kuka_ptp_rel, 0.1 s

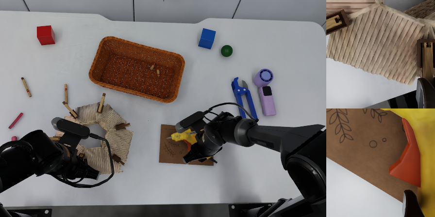R joints 31 100 -36 -6 31 5, 199 -178 44, 0 -1 -100, 51 -86 0, 29. L joints -45 70 -32 6 48 -27, 138 176 144, 8 -3 -100, -33 -94 0, 6. Camera 3 7 862, 38 -8 -92, -2 -100 7

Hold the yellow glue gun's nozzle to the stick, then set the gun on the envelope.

R: GRIP(0.0)
L: PTP_REL {A1 0.23, A2 0.25, A3 -0.29, A4 -0.06, A5 -0.21, A6 0.20}
L: GRIP(21.6)
